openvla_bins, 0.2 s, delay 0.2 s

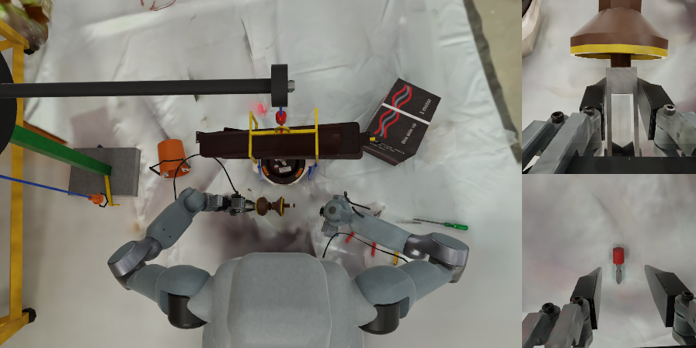R 289 170 1518, 8 12 99, -96 -25 10, 39. L -29 140 1532, 80 13 58, -2 98 -19, 23. Camera 1591, -6 -19 -98

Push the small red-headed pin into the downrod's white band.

129 129 135 127 129 129 95 128 128 128 128 128 128 0
